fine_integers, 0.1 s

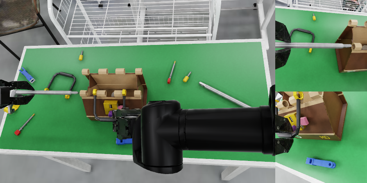R 388 19 167, 30 52 -80, -92 -5 -38, 11. L 463 318 192, 43 -27 -86, -90 -1 -44, 14. Camera 157 -198 915, 40 19 -90, 10 -98 -16
38818,1938,16683,-19112,16241,1446,1093,46334,31821,19196,-20071,21134,-7695,1393

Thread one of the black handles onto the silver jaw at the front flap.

38783,1924,15976,-19128,16253,1451,0,46334,31820,19196,-20072,21152,-7675,0
